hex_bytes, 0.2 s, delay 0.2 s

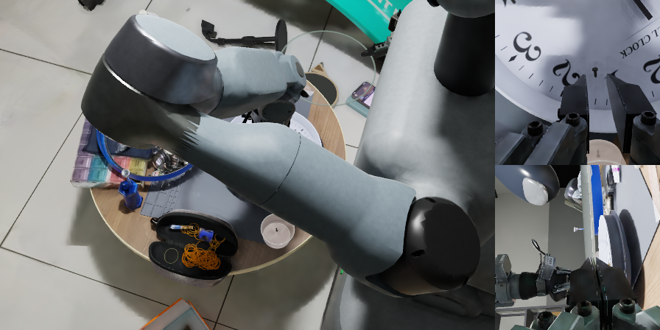R 270 928 824, -94 0 -35, 0 100 0, 2. L 43 958 535, 0 100 0, 100 0 9, 15. Camera 1016, 0 87 50, 100 0 0

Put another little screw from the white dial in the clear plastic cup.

800800800800800800FFF7FF8078027F98017FDDB1
